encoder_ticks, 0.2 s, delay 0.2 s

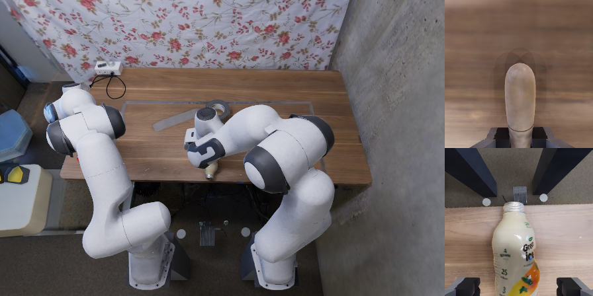R joints 30 8 5 -144 -1 152 -96, 381 26 136, 1 0 -100, 4 100 0, 58. L joints 22 51 13 -88 3 118 75, 507 620 32, -40 0 -92, 1 -100 0, 14. Camera -185 -22 1163, 50 -1 -87, 0 -100 1
2394,2139,2105,413,2031,3777,959,58,2302,2626,2194,1050,2079,3387,2904,14

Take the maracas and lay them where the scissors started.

2394,2139,2105,413,2031,3778,959,58,2305,2643,2190,1059,2077,3397,2903,0
